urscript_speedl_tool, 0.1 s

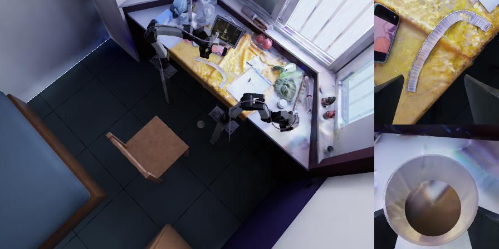R 739 1580 475, 92 39 -11, -12 1 -99, 82. L 152 1428 976, 69 73 -5, -7 0 -100, 86. Camera 1650, 0 96 29, 100 0 0

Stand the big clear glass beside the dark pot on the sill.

speedl(in_tool([0.045, 0.001, -0.002, 0.00, 0.11, 0.00]), a=5) # right
rq_move(135) # right
speedl(in_tool([0.000, 0.000, 0.000, 0.00, 0.00, 0.00]), a=5) # left
rq_move(0) # left
